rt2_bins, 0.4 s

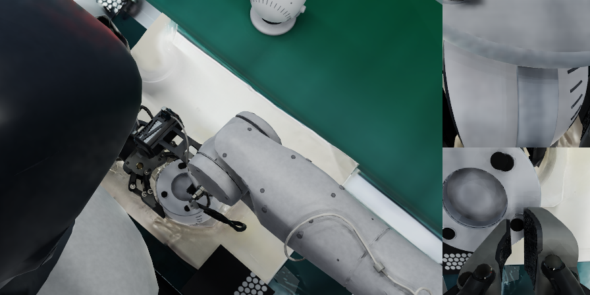R 275 -18 161, 0 25 -97, 100 0 0, 8. L 241 10 71, 1 -98 -19, -99 -3 12, 91. Camera 99 -205 1098, 23 21 -95, 66 -75 0

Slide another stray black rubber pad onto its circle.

0 128 128 128 128 128 128 240 128 128 128 128 128 128 77
